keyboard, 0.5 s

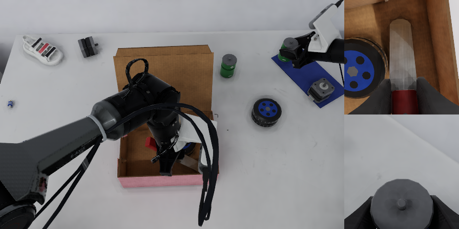R 307 651 574, -57 57 59, 71 -2 70, 38. L -5 615 254, 15 99 -2, -13 0 -99, 20. Camera 706, -2 87 49, 100 2 0

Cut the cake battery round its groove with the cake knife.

R> f4 x38 L> a16 f21 w2 x20
